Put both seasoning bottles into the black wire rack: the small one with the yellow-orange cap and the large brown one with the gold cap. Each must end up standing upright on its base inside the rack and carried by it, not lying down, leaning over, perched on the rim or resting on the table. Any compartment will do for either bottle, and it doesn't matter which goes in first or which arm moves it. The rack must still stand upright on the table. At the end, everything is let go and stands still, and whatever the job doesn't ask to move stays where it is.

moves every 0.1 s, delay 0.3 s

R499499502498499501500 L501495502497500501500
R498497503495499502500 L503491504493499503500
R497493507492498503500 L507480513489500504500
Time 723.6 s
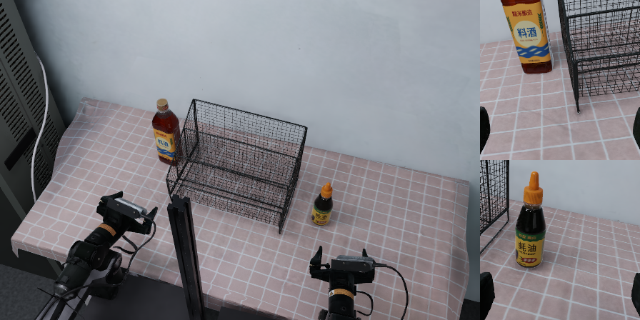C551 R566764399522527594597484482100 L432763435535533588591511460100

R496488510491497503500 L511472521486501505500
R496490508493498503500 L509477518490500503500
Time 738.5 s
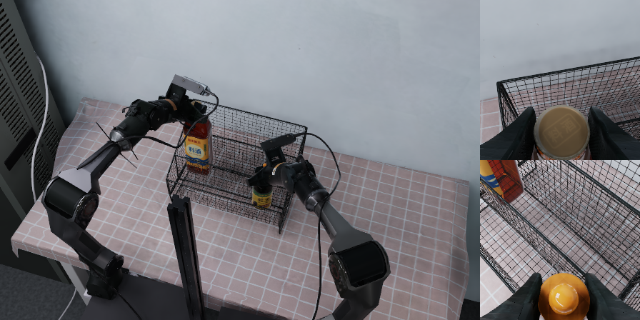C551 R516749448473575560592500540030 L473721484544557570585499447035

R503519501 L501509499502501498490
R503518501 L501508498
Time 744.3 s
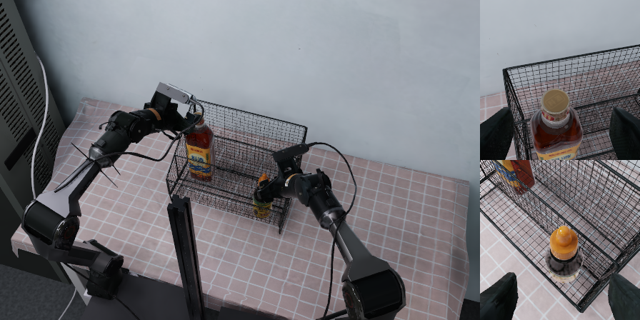C551 R523744435474576559592501540066 L467713471547553571584499445066

hold
hold
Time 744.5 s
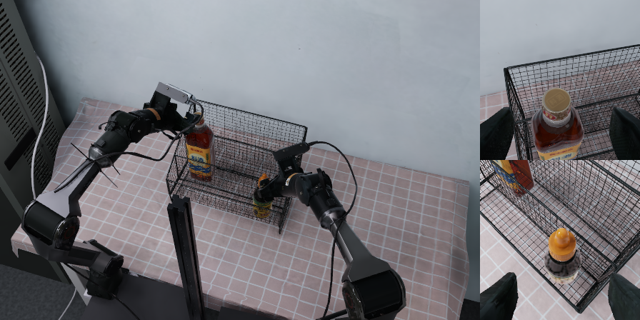C551 R523743436474576559592500540066 L466713471546553571584499446066

hold
hold
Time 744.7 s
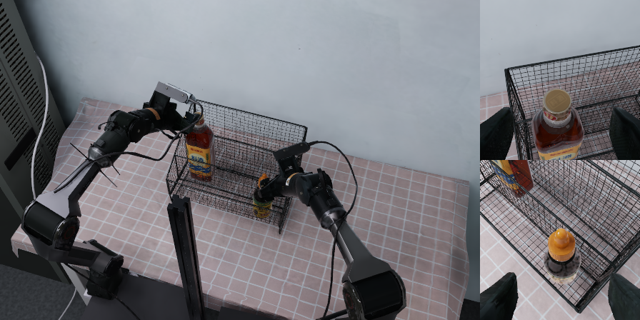C551 R523743435474576560592500540066 L466713471546553571584499446066

hold
hold
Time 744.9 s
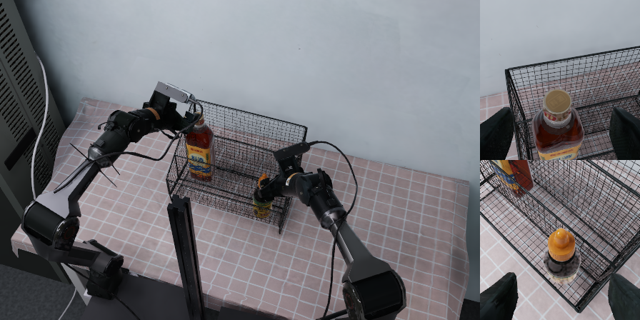C551 R523742435474576560592500540066 L466712471546552571584499446066

hold
hold
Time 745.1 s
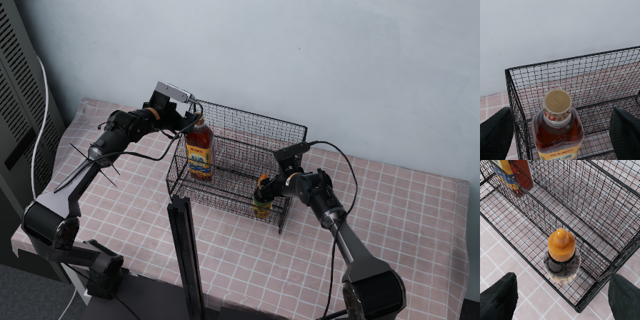C551 R523742435474576560592500540066 L466712471546552571584499446066

hold
hold
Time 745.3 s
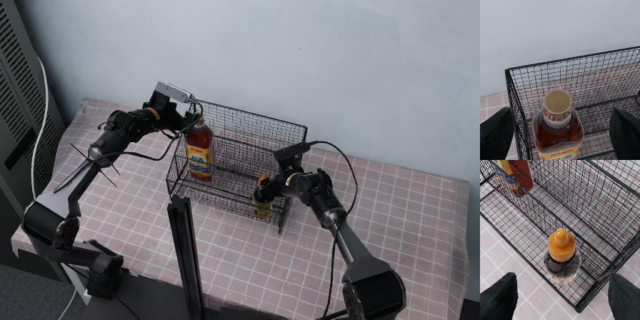C551 R523742435474576560592500540066 L466712471546552571584499446066

hold
hold
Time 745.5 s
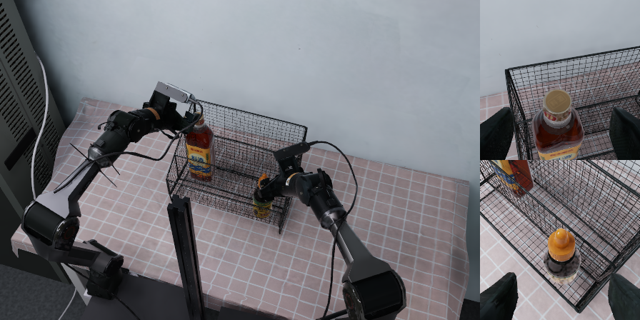C551 R523742435474576560592500540066 L466712471546552571584499446066

hold
hold
